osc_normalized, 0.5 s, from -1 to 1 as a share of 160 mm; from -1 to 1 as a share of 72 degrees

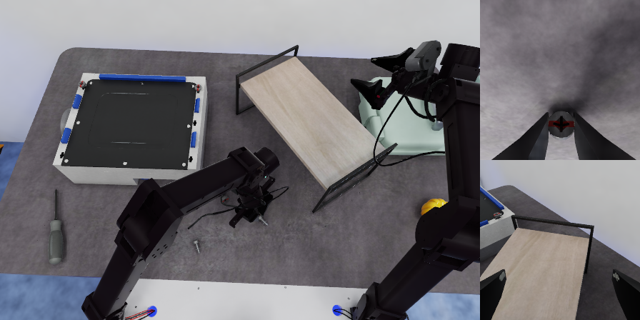R 507 -291 307, 62 70 -35, 74 -67 -3, 88. L 252 -57 15, -24 -24 -94, 75 -66 -3, 20. Camera -6 6 861, 45 -1 -89, 0 -100 1

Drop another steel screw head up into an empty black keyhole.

[0.000, 0.000, 0.000, 0.000, 0.000, 0.000, -1.00, 0.058, 0.256, 0.340, 0.060, -0.060, 0.046, 1.00]
